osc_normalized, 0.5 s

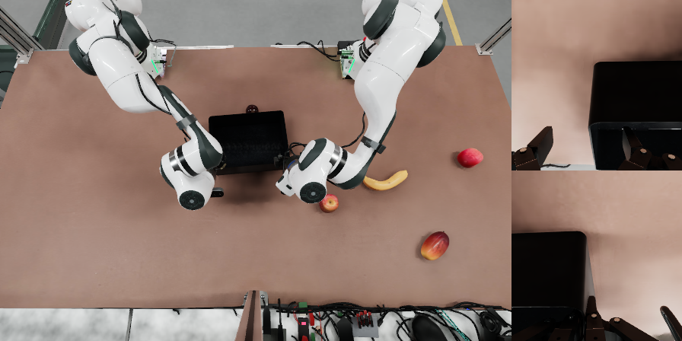R 472 -165 83, -65 -3 -76, 6 -100 -1, 5. L 464 152 102, -62 -5 -78, 7 -100 0, 79. Camera 854 23 1043, -33 -1 -94, 0 100 -1

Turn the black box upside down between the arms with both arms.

[-0.001, 0.013, -0.001, 0.005, 0.005, -0.009, 1.00, -0.019, -0.003, -0.149, 0.000, 0.001, 0.007, -0.75]
